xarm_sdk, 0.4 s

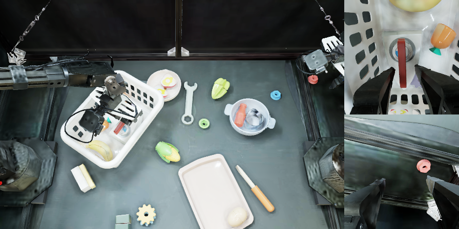R 279 -460 96, 1 0 -100, 96 27 1, 61. L 143 165 75, -10 0 -100, 54 84 -6, 29. Camera -222 7 851, 44 1 -90, 1 -100 -1
right.set_servo_cartesian([279.2, -460.5, 96.4, 179.6, 0.0, 105.9])
right.set_gripper_position(850)
left.set_servo_cartesian([142.6, 164.6, 75.0, -176.8, -4.7, 147.2])
left.set_gripper_position(405)

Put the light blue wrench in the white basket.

right.set_servo_cartesian([279.3, -460.7, 96.4, 179.7, 0.0, 105.9])
left.set_servo_cartesian([143.6, 162.6, 99.4, -176.7, -4.5, 147.2])
left.set_gripper_position(459)
